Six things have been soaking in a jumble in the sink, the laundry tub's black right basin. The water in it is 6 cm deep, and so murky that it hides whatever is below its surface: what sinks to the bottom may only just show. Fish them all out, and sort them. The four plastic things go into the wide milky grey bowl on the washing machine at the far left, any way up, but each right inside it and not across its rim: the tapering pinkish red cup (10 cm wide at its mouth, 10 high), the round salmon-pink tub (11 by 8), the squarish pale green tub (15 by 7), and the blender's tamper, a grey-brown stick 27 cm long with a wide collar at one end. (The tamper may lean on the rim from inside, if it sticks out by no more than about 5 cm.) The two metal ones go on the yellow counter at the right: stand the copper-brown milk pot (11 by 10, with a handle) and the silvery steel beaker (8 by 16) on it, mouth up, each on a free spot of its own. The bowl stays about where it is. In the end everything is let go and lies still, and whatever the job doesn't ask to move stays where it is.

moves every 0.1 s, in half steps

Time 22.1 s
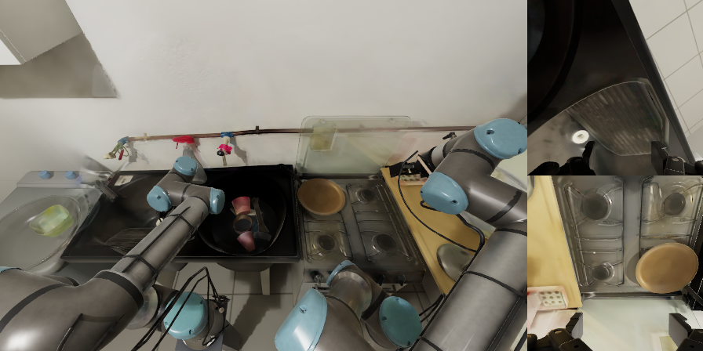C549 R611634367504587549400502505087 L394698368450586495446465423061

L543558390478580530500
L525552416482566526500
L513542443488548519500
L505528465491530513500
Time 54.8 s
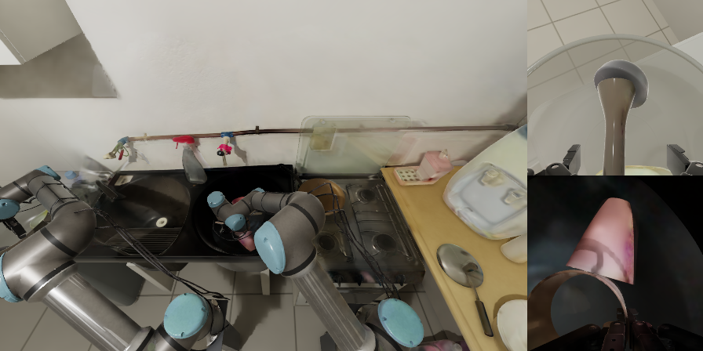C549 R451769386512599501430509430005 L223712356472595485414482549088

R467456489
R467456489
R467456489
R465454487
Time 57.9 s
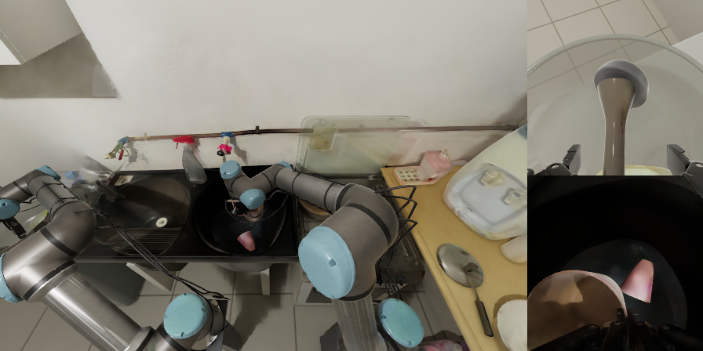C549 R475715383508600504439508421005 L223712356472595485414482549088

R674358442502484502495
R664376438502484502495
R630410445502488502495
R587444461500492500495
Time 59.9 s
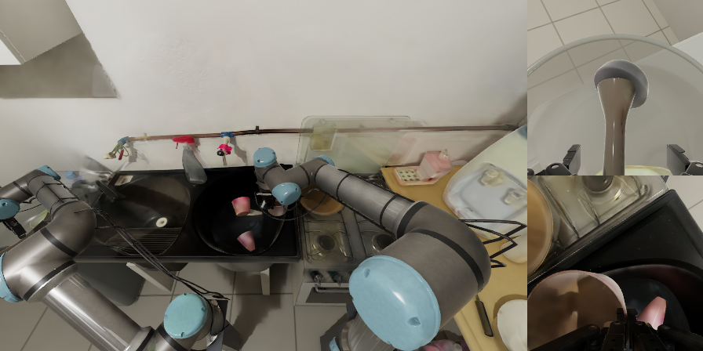C549 R505697379507600505445509417005 L223712356472595485414482549088

R694496637500500502495
R741496651
R700496618
R734496617
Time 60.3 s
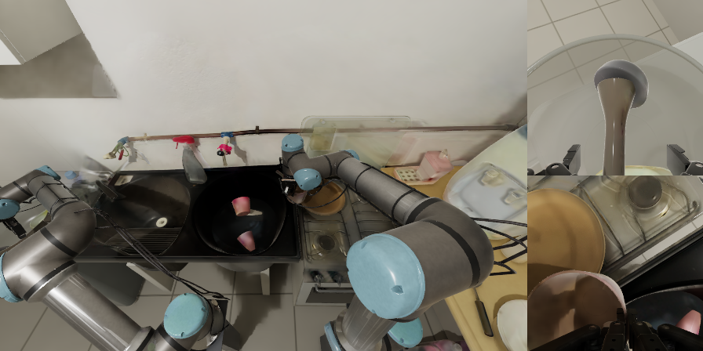C549 R529697396507600505445508417005 L223712356472595485414482549088

R770496610500500502495
R722496584
R767496578
R699496552
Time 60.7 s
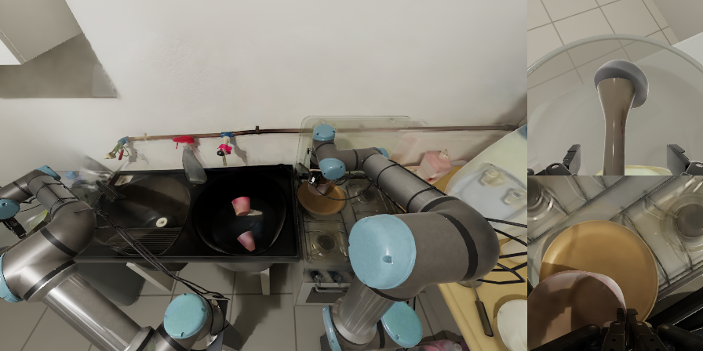C549 R554696406506600505445508417005 L223712356472595485414482549088

R751496546
R798496532
R749496522
R789496502502500500495
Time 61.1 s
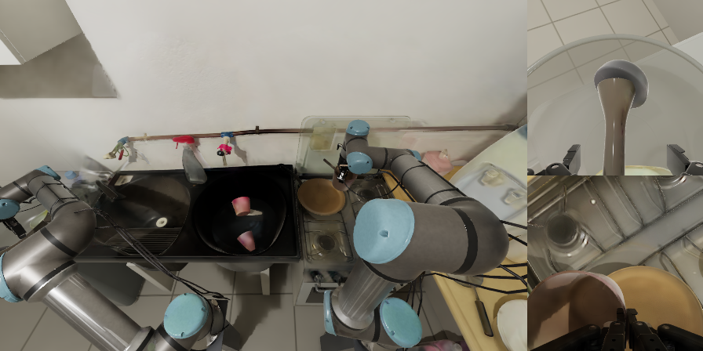C549 R589696412506600505445508417005 L223712356472595485414482549088

R712496495
R751496475
R781494451504500500495
R731496455
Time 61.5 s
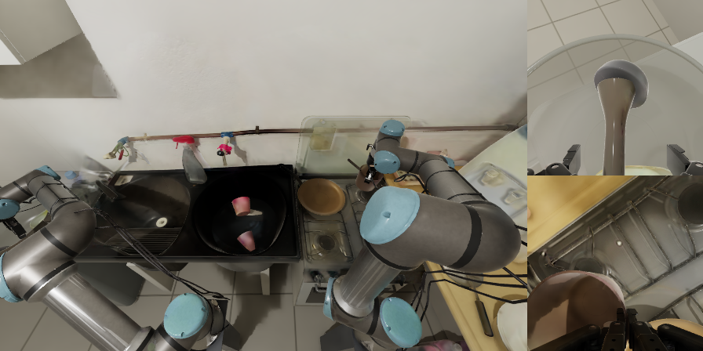C549 R619695410506600506445508417005 L223712357472595485414482549088

R753494433
R756494413502500498495
R701496425
R705496411502500496495
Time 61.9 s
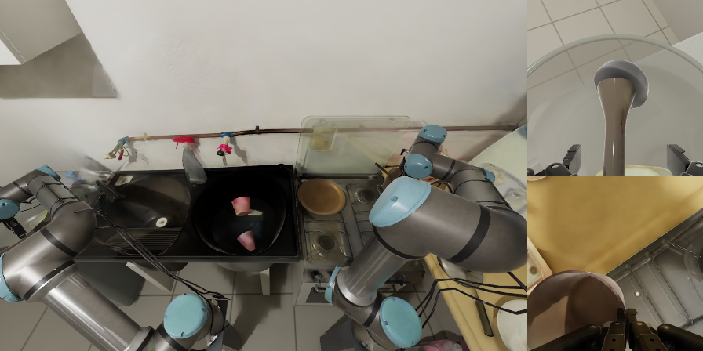C549 R648695402507600507445509417005 L223712356472595485414482549088

R693496404
R682496399
R661496405502500496495
R622496422
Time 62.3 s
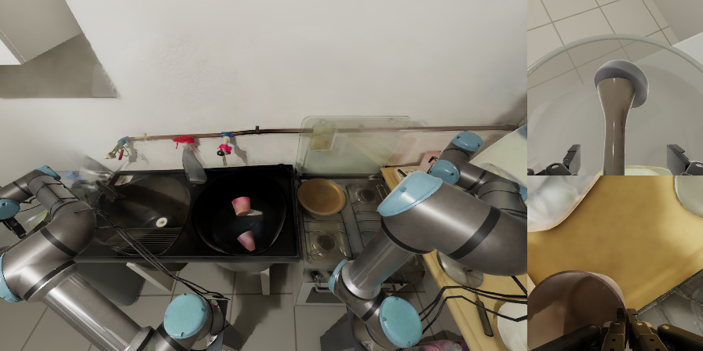C549 R670695390508599507445510417005 L223712356472595485414482549088

R580498447
R546498468
R523498484
R509498493
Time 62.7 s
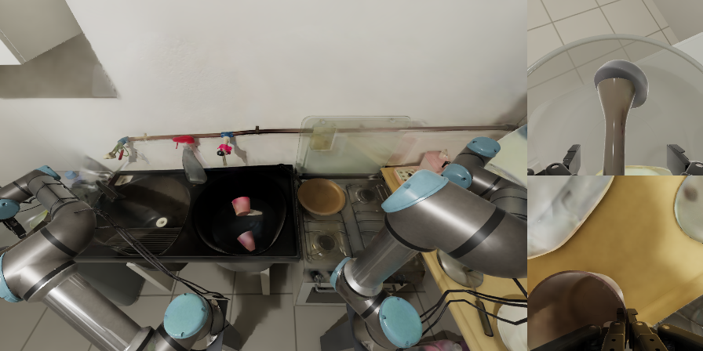C549 R677694385509599507445511417005 L223712357472595485414482549088

R504500498
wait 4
R500512500
R500524500
R500532500
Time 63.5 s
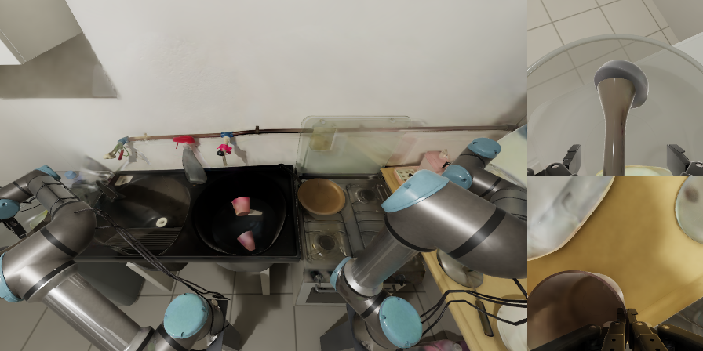C549 R677695385509599508445512417005 L223712356472595485414482549088

R500540500
R500546500
R500538500
R500536500
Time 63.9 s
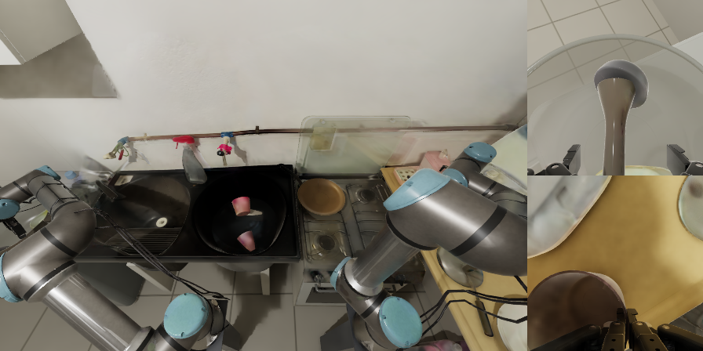C549 R677700385509599508445512417005 L223712356472595485414482549088

R498534500
R498530500
R498526500
R498520500
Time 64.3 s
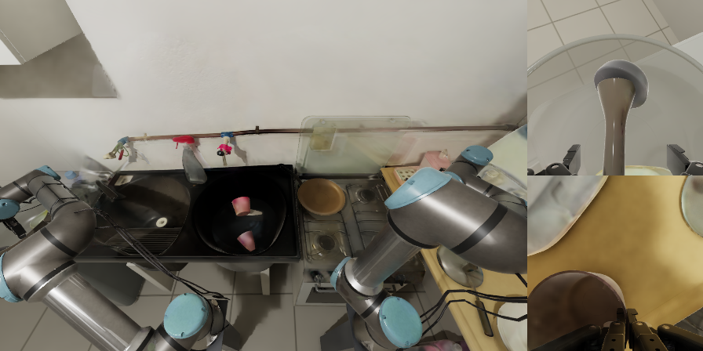C549 R677703385509599508445512417005 L223712356472595485414482549088

R500514500
R500510500500500502527
R500508500500500502527
R500506500500500502527
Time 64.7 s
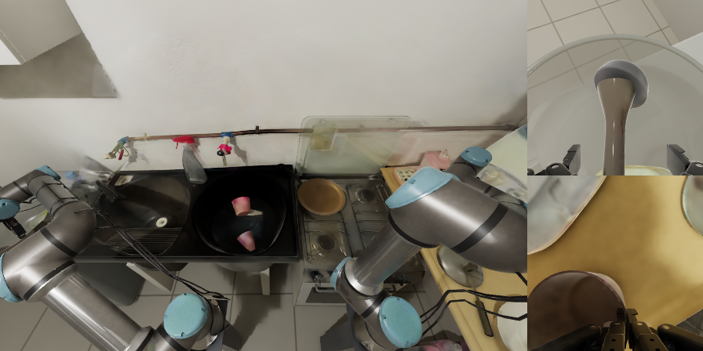C549 R677704385509599508445512417011 L223712356472595485414482549088

R500504498500500502527
R500502498500500502515
hold
hold
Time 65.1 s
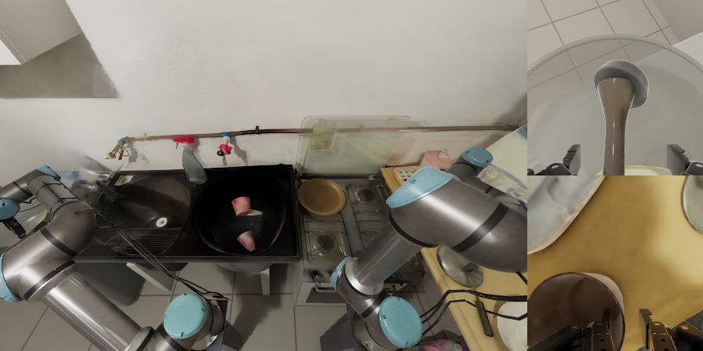C549 R677704385508599508445511417032 L223712356472595485414482549088

hold
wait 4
R500486500
R498474500
R498464498
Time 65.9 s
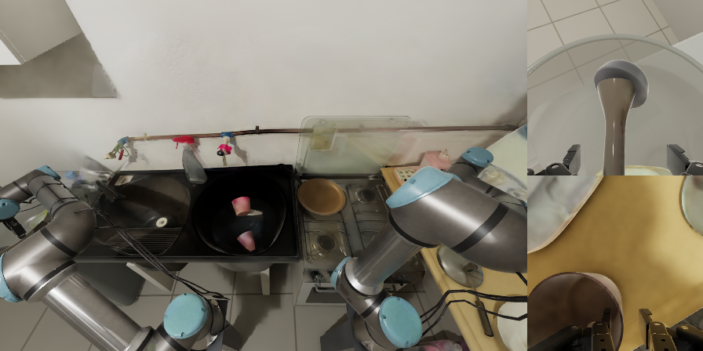C549 R677704385508599508445511417032 L223712356472595485414482549088

R498454498
R496450498
R498460498
R498460498500500498540
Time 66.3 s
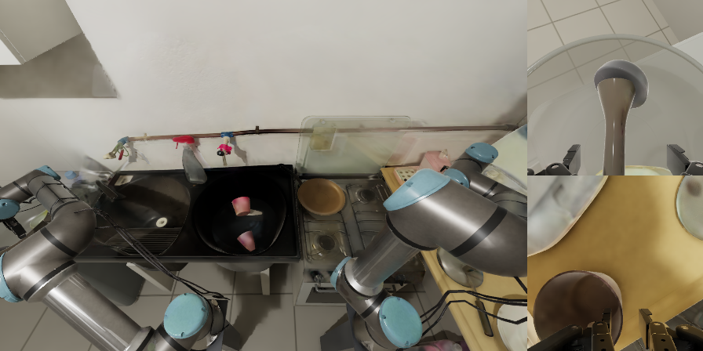C549 R677699384508599508445511417032 L223712356472595485414482549088

R498458500500500498540
R500456500500500498540
R500452500500500500540
R500450500500500500540
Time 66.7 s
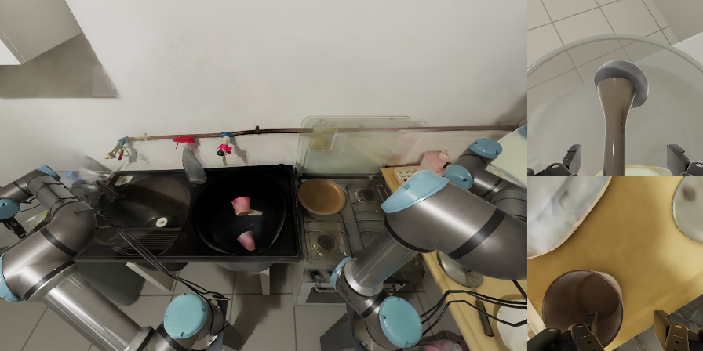C549 R677694384508599508445511417067 L223712356472595485414482549088

R500460502500500500526
R500470502500500500515
R500482502500500500515
R500490500
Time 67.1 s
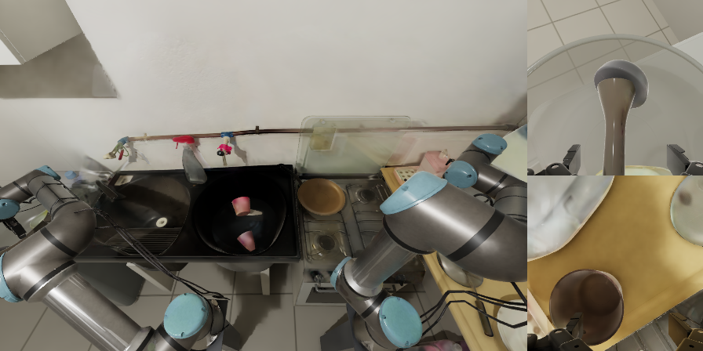C549 R677690384508599508445511417087 L223712356472595485414482549088

R500494500
R500496500
hold
hold
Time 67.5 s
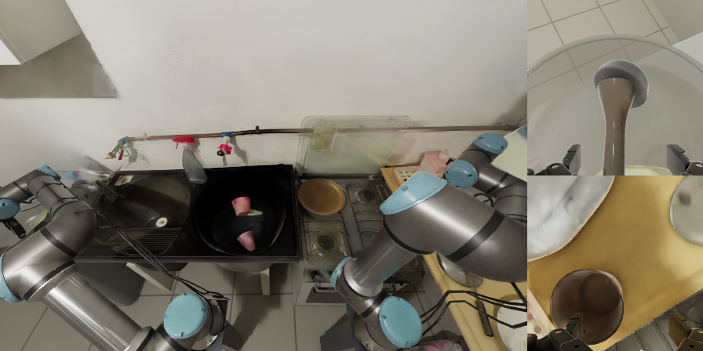C549 R677690384508599508445511417087 L223712356472595485414482549088

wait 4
L509498509
L533494537506498498500
L574488576509496493500
L627478624515494489500
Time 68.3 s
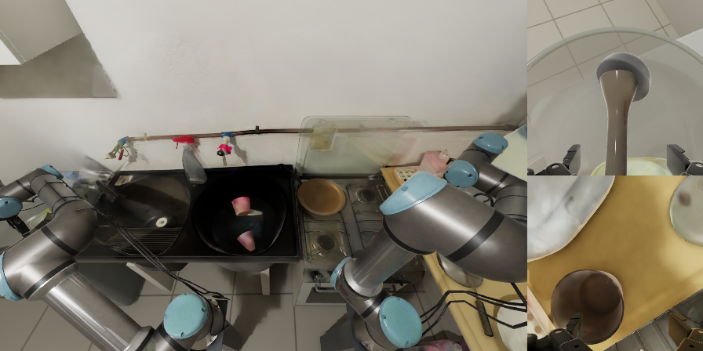C549 R677689384508599508445511417087 L225712359473595486414483548088

L684470666521490482500
L660474641517492485500
L708470660518488478500
L761466671520486472500
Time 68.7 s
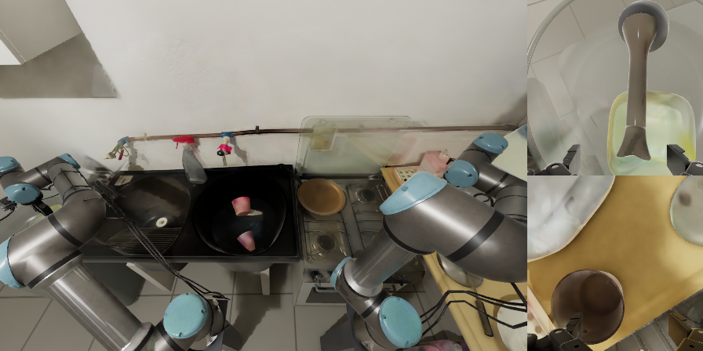C549 R677689384508599508445511417087 L247709379480598493411485543088

L720472636516488477500
L779468648516484471500
L713474603512488479500
L776470610512484471500
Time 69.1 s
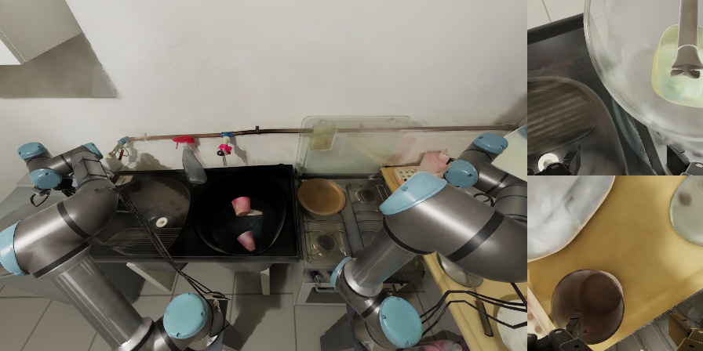C549 R677689384508599508445511417087 L273706395490599498408492538088

L713476579508488477500
L784472581508482469500
L721478556504486476500
L793474550501482468500
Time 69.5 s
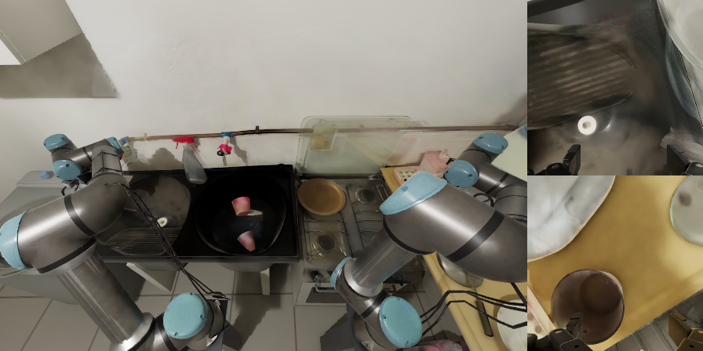C549 R677689384508599508445511417087 L306703406502600501405502531088

L727480532500486476500
L792476518495482468500
L725482508496486474500
L786480489491480469500
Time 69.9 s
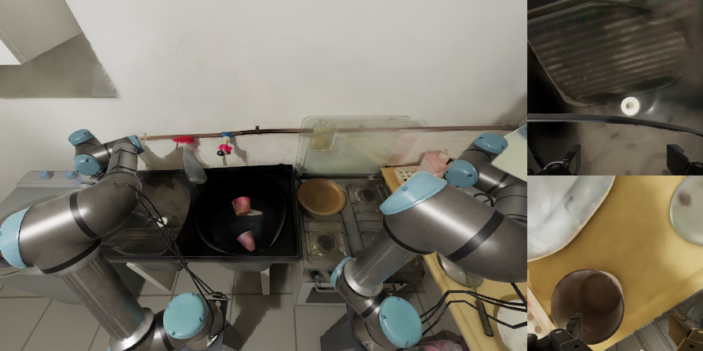C549 R677689384508599508445511417087 L337701409514599501404513525088

L718486486494484474500
L770484464487480469500
L704488465490486477500
L746488442484482473500
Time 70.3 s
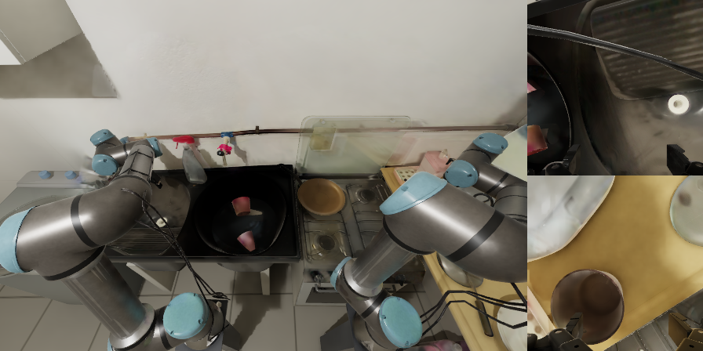C549 R677689384508599508445511417087 L363699407524597499405524518088

L768490418479480470500
L719492428482484475500
L725494409478482476500
L712496398476484476500
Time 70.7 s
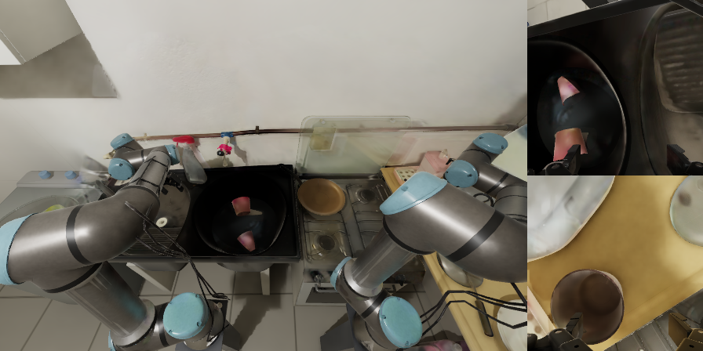C549 R677689384508599508445511417087 L395698398536593493407537508088

L702498391476484478500
L676498397476486482500
L634498417483490485500
L586500443487492491500
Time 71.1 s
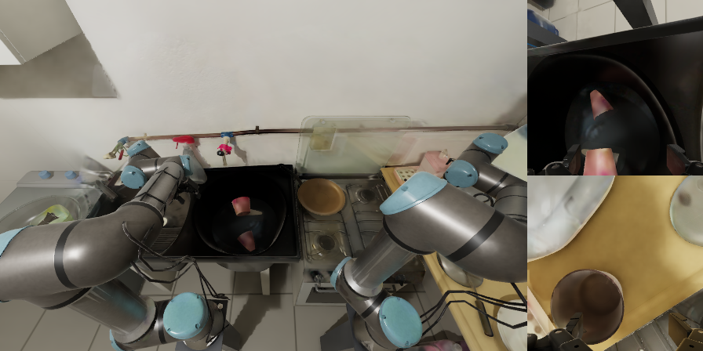C549 R677689384508599508445511417087 L416698386544589487410544499088

L549500466494496495500
L525500482
L511500491
L506498496
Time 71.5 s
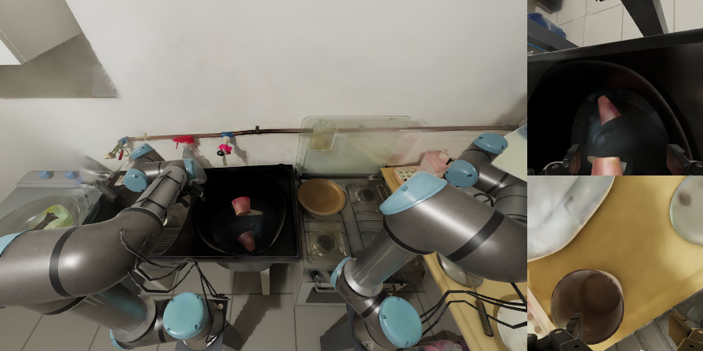C549 R677689384508599508445511417087 L421698383546588486411546497088

L504498498
hold
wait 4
L502510506496498500500
L511536517488492501500
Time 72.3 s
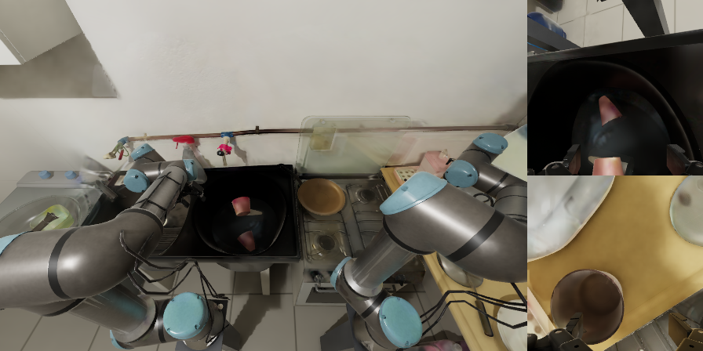C549 R677689384508599508445511417087 L421698383546588486411546496088

L525574532476482500500
L544622547460472501500
L563668555446462504500
L579710554434454507500
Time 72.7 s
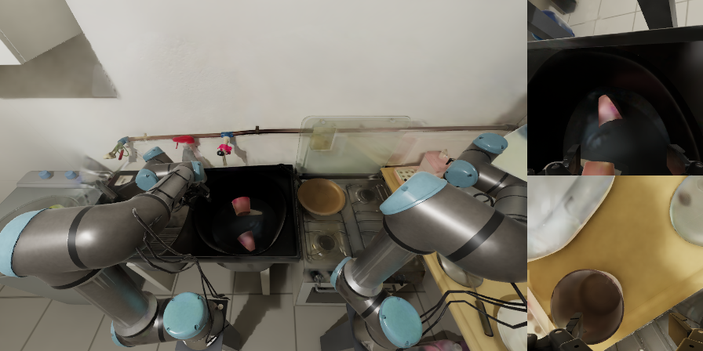C549 R677689384508599508445511417087 L425707387547586480412545484088

L590742545427450512500
L573696530443460511500
L576704516441460515500
L574706500441462517500
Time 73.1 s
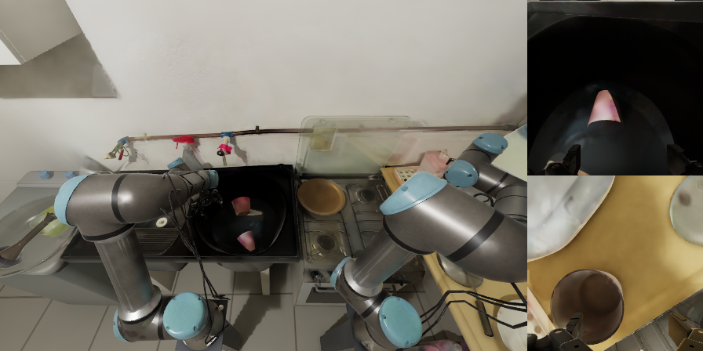C549 R677689384508599508445511417087 L434733392549581466416533457088

L575708488440464521500
L569694480445468521500
L554654477455474518500
L537604483471482512500
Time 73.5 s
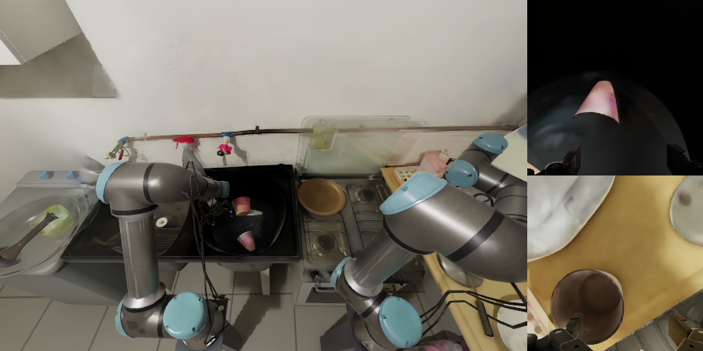C549 R677689384508599508445511417087 L443758390548575454422512439088

L521564488483490507500
L511534493490494503500
L504518498
L502510498
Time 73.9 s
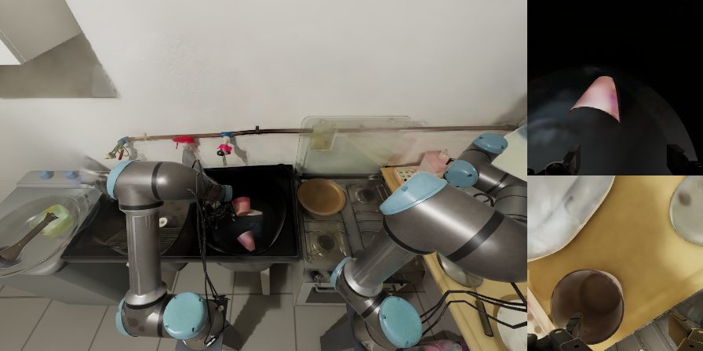C549 R677689384508599508445511417087 L445764389548573452424507435088

L500506500
hold
hold
hold
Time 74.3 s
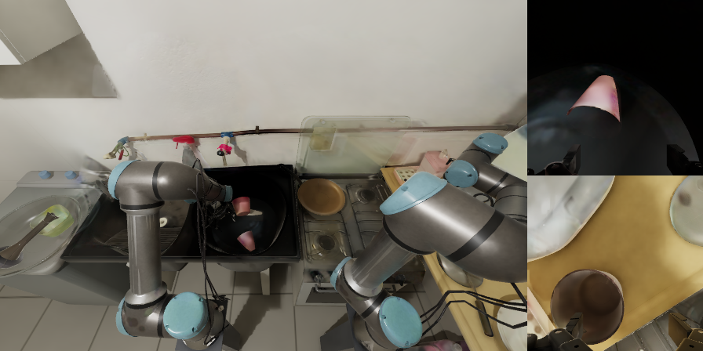C549 R677689384508599508445511417087 L445764389548573451424507435088

hold
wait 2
L505506494500500500460
L511516487500500500460
L511516487500500500460
